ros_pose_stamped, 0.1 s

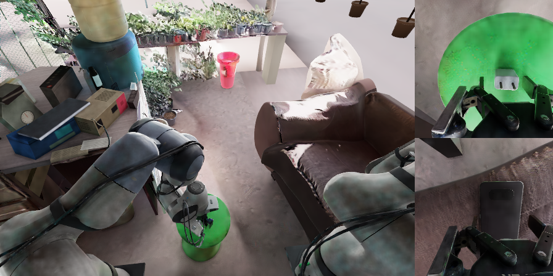R 144 -659 222, 4 7 -100, 99 -15 2, 87. L 315 48 58, 0 0 -100, 65 76 0, 69. Camera -134 27 1126, 70 -5 -71, -10 -100 -3
right_pose: {position: {x: 0.1435, y: -0.6594, z: 0.2223}, orientation: {x: -0.759, y: -0.650, z: -0.036, w: 0.014}}
right_gripper: {position: 0.0875}
left_pose: {position: {x: 0.3148, y: 0.0484, z: 0.0580}, orientation: {x: 0.345, y: 0.939, z: 0.000, w: 0.001}}
left_gripper: {position: 0.0693}

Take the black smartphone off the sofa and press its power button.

right_pose: {position: {x: 0.1474, y: -0.6654, z: 0.2002}, orientation: {x: -0.757, y: -0.652, z: -0.034, w: 0.011}}
left_pose: {position: {x: 0.3130, y: 0.0513, z: 0.0604}, orientation: {x: 0.344, y: 0.939, z: 0.001, w: -0.002}}
left_gripper: {position: 0.0695}
